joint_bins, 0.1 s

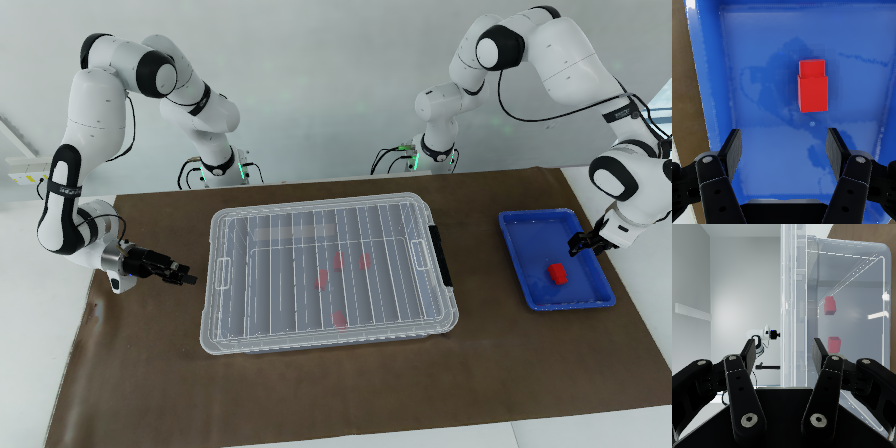R joints -18 16 -12 -127 85 82 -53, 550 -399 171, 35 94 0, 0 0 -100, 58. L joints 12 12 10 -108 -3 120 29, 551 673 114, 0 0 -100, -4 -100 0, 68. Camera 978 -64 1036, -53 5 -84, 9 100 0

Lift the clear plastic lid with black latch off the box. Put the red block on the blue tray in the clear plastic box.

130 126 130 126 130 131 128 168 126 132 127 127 128 133 125 200
